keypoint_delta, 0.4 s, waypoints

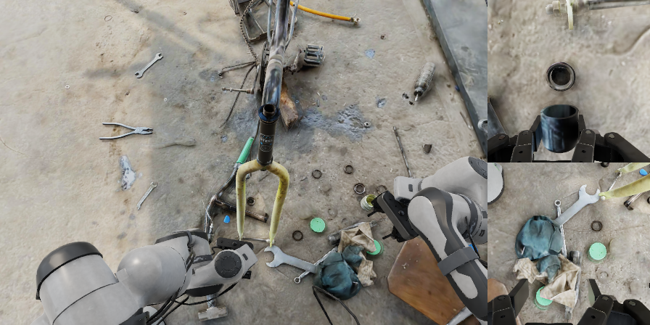R 398 974 187, -31 94 -16, -46 0 89, 70. L -45 1231 68, -1 100 -1, 98 1 -17, 43. Camera 1253, 0 93 37, 100 0 0

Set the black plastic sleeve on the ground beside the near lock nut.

R500500500498500504502500496 L501502499514499498488500501
